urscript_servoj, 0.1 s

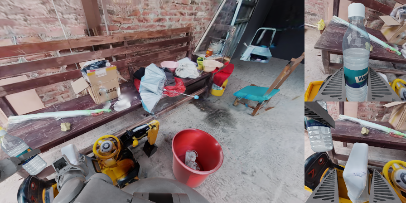R joints -39 18 -74 -84 28 -47 -40, 322 418 461, 55 57 -61, 74 -67 5, 101. L joints 99 14 -62 -137 -88 55 27, 314 571 547, 71 26 -66, 56 -78 29, 66. Base. Camera 42 28 1059, 80 2 -59, 2 -100 0
servoj([-0.6766, 0.3064, -1.2872, -1.4605, 0.4835, -0.8169, -0.7006]) # right
rq_move(41) # right
servoj([1.7318, 0.2524, -1.0762, -2.3866, -1.5308, 0.9612, 0.4738]) # left
rq_move(114) # left
set_base([0.000, 0.000, 0.0000])

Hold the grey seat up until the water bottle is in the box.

servoj([-0.6728, 0.3059, -1.2874, -1.4588, 0.4847, -0.8156, -0.7015]) # right
rq_move(37) # right
servoj([1.7303, 0.2459, -1.0599, -2.3810, -1.5032, 0.9506, 0.4567]) # left
rq_move(199) # left
set_base([0.000, 0.000, -0.0003])
